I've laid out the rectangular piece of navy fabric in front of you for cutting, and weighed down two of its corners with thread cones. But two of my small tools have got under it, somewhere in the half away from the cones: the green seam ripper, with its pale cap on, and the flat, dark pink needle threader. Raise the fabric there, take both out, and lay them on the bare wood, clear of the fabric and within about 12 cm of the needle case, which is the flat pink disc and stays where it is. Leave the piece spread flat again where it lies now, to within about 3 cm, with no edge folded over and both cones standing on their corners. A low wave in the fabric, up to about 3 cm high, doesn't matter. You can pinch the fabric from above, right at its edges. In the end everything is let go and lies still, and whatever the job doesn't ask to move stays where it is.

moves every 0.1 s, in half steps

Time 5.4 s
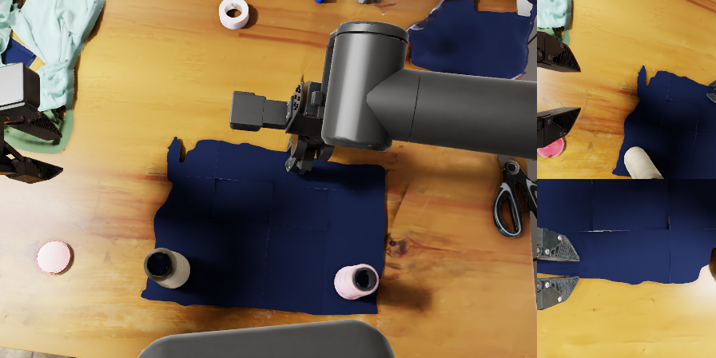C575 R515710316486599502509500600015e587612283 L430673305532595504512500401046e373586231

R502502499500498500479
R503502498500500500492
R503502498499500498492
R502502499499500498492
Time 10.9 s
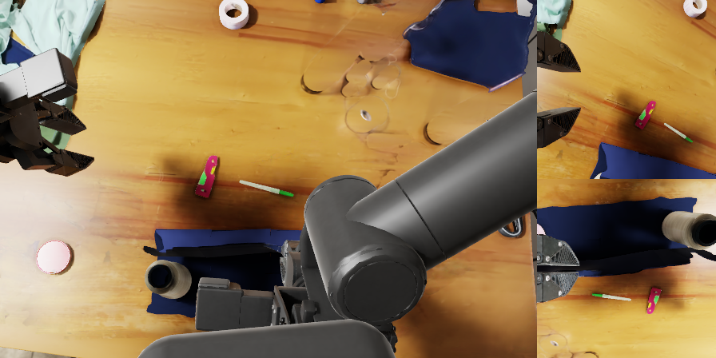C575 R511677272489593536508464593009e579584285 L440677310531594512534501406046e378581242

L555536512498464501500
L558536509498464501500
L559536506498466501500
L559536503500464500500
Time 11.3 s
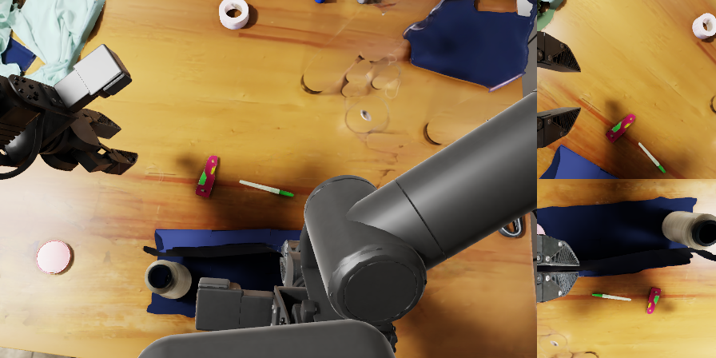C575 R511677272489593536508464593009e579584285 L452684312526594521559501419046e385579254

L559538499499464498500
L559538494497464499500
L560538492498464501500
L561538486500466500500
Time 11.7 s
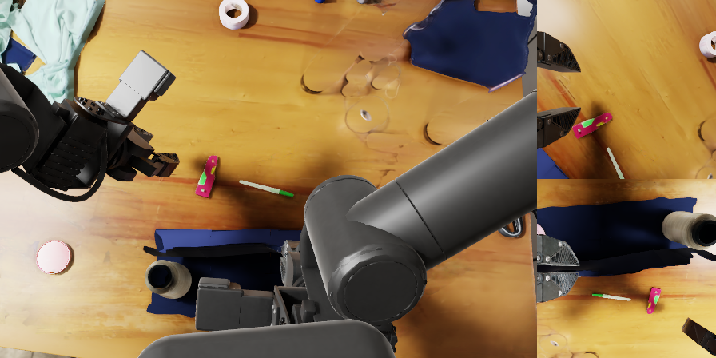C575 R511677272489593536508464593009e579584285 L463690312521594527577501436046e391581264

L535524485499482498500
L531522482497484499500
L535520489500476500500
L538524478499480498500
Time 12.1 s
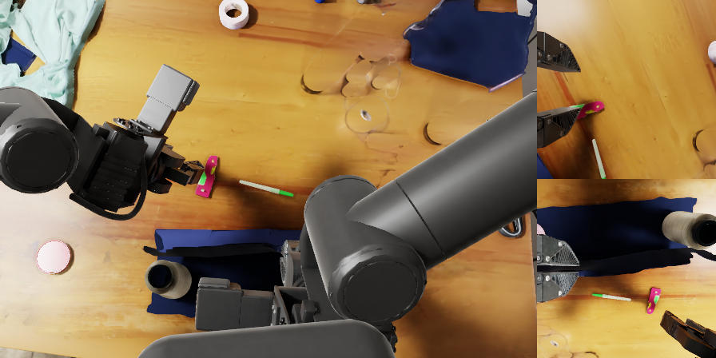C575 R511677272489593536508464593009e579584285 L472695310516594531588501452046e396586270

L521514488499488498500
L515512487497490499500
L517510490500488500500
L519510485500490500500
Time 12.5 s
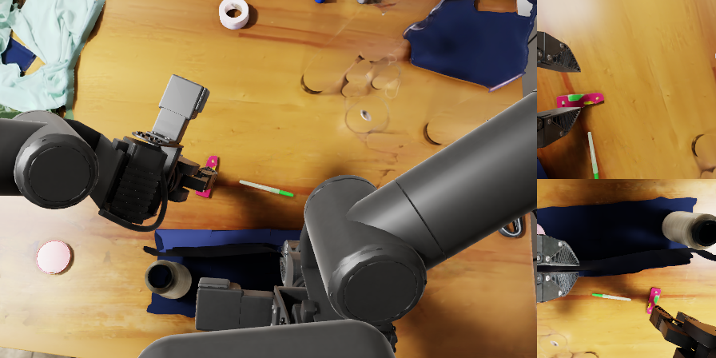C575 R511677272489593536508464593009e579584285 L475698308513594531591501459046e398588273

L515508487500492500500
L513508490499494498500
L511508491499494498500
L511506491500492500500
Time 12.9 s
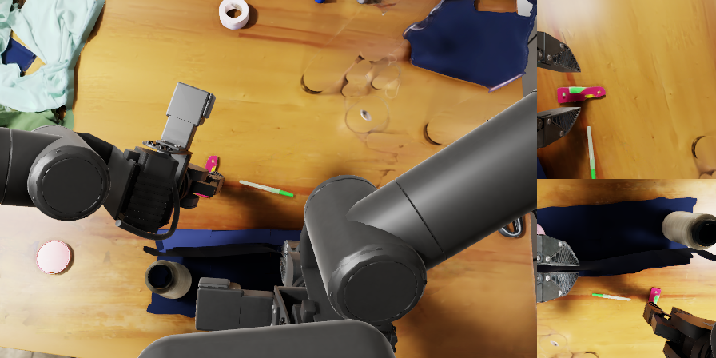C575 R511677272489593536508464593009e579584285 L477699306512594532594500465046e400591274

L512506489500492500500
L508504493
L503502496
hold
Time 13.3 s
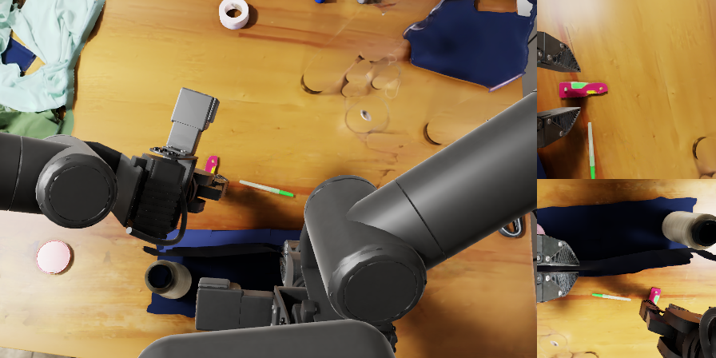C575 R511677272489593536508464593009e579584285 L479700305511594533595500468046e401593276

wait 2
L501518506
L501530511
L500534512
L499528510
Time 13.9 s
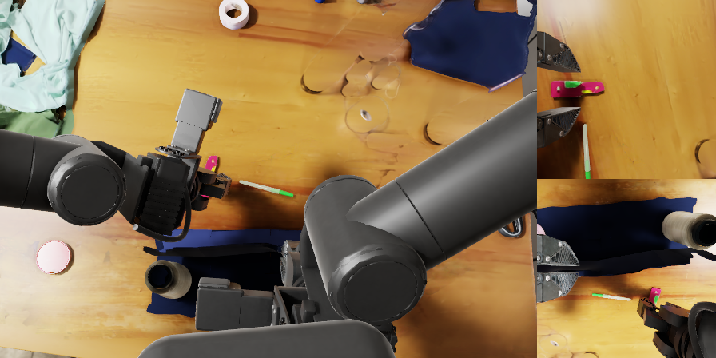C575 R511677272489593536508464593009e579584285 L479705307511594533595500468046e403595277

L499522507
L498518505
L498518505
L498514505
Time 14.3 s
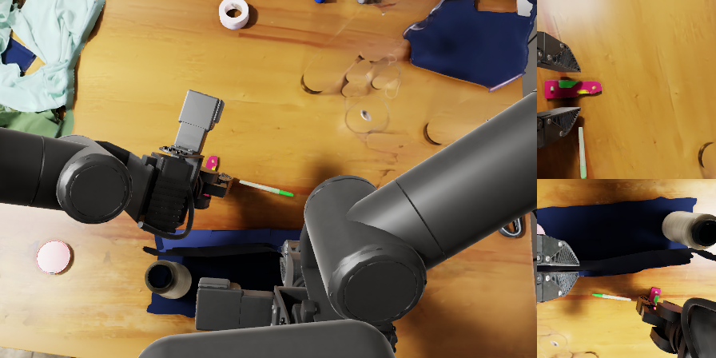C575 R511677272489593536508464593009e579584285 L480708308511594532595500468046e404597278

L498512505
L498512505
L497512504
L497510502
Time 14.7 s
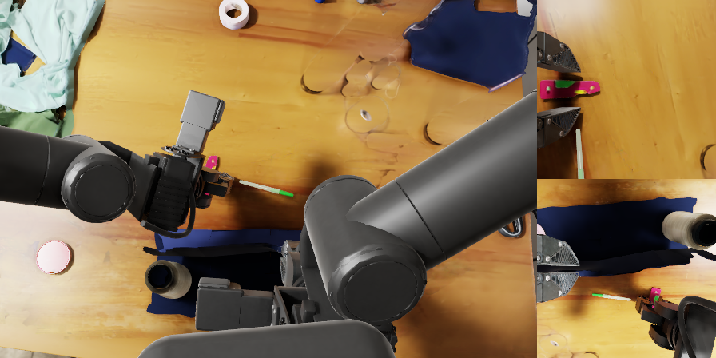C575 R511677272489593536508464593009e579584285 L480710308511594532595500468046e405598279

L498506501500500500463
L498502501500500500463
L498502501500500500472
L497502502500500500489
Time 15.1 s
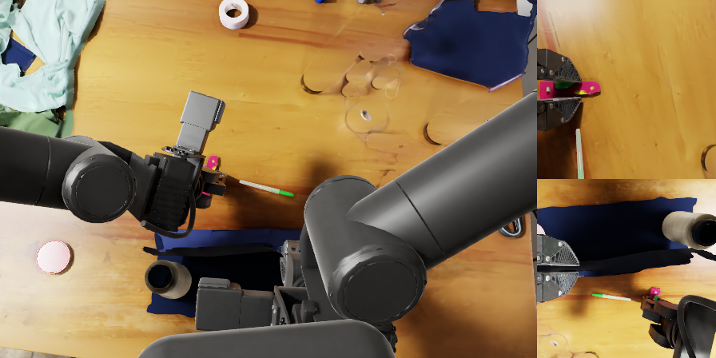C575 R511677272489593536508464593009e579584285 L480710308511594532595500468021e405598279

L497502502500500500489
L497502502498500501489
hold
hold
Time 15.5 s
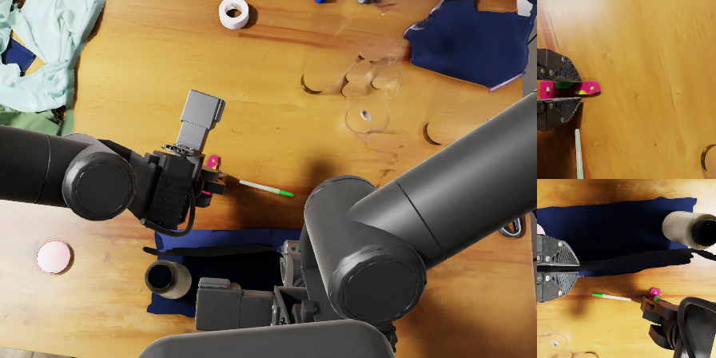C575 R511677272489593536508464593009e579584285 L480710309511594532595500467021e405597279

hold
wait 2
L471466505501504502490
L443432509501508502490
L435436511502512499490
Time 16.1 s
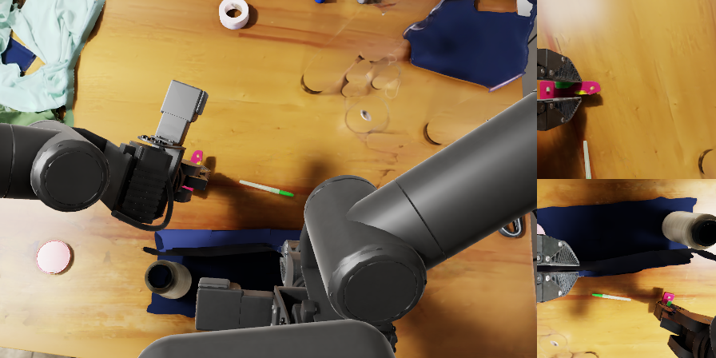C575 R511677272489593536508464593009e579584285 L472703309512594531593500463021e399592274

L434462505502516499490
L431476500502516499490
L457482501502508499490
L456488495500508500490
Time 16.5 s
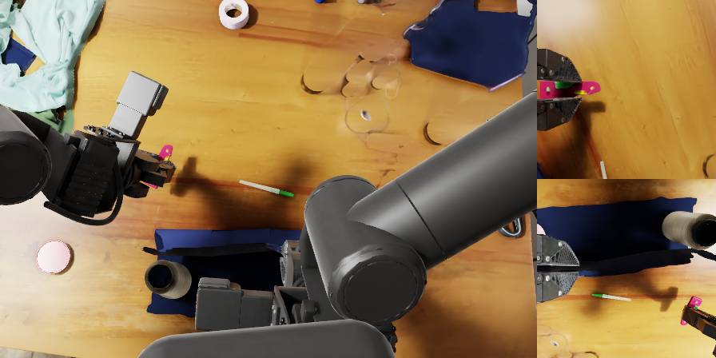C575 R511677272489593536508464593009e579584285 L461699309515594530589500455021e389587263

L445490483500516500490
L432488481501516502490
L458490487502510499490
L463494479502510499490e465516446
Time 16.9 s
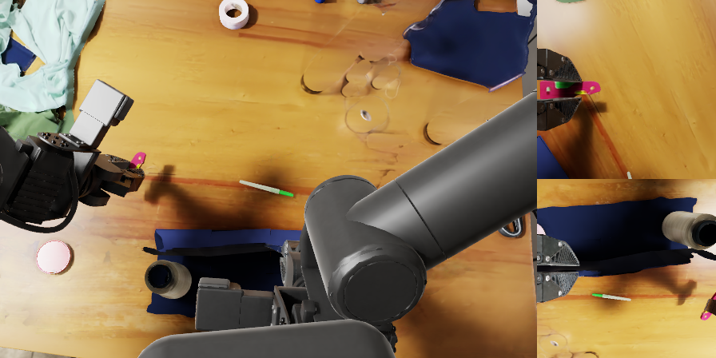C575 R511677272489593536508464593009e579584285 L449698305518594529584501446021e382587253

L455496461500516500490
L449498455499516498490
L470496476501508497490
L481500467502502499490
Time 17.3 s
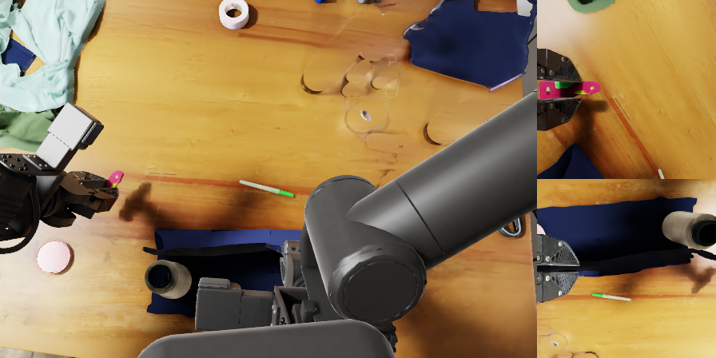C575 R511677272489593536508464593009e579584285 L441698298520594527579500439021e374594239

L480506445502504499490
L480510431
L494502460501502497490
L506510474
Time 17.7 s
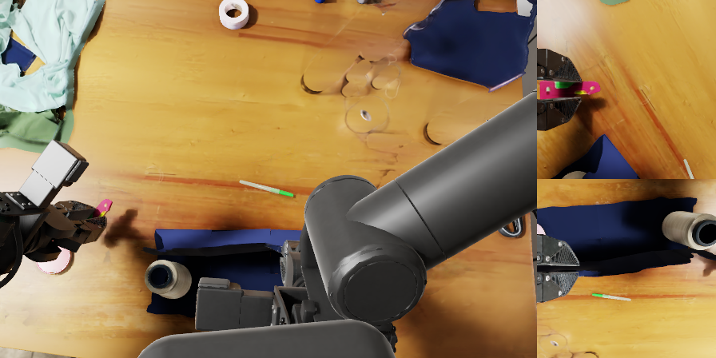C575 R511677272489593536508464593009e579584285 L437700288521594526578500438021e370606224

L504522470
L506528462
L506522469
L503516477
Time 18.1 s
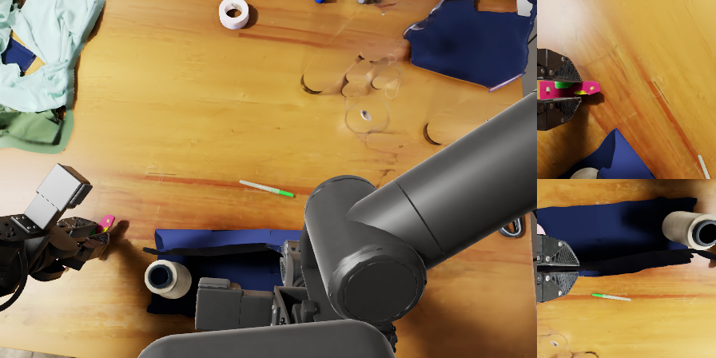C575 R511677272489593536508464593009e579584285 L437705282521594527578500438021e370612218

L504512482
L504508486
L505508493
L503512498
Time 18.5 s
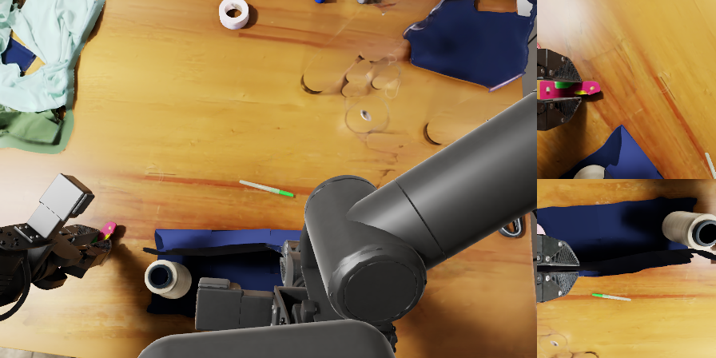C575 R511677272489593536508464593009e579584285 L437707280521594527578500438021e371614215

L502514499
L502508499
L502506499
L500508500
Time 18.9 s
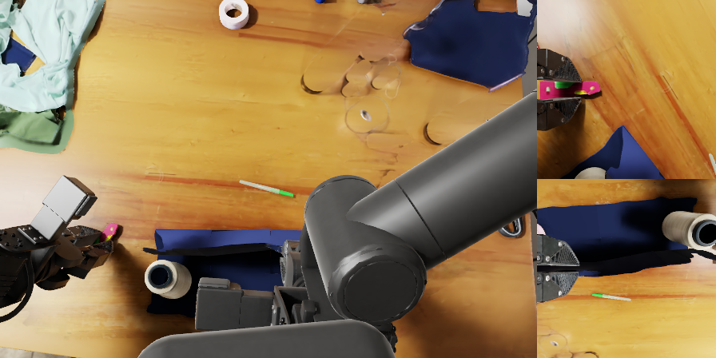C575 R511677272489593536508464593009e579584285 L437709280521594526578500438021e370614217

L500506500
hold
L503500501500500500518
L503500501500500500518
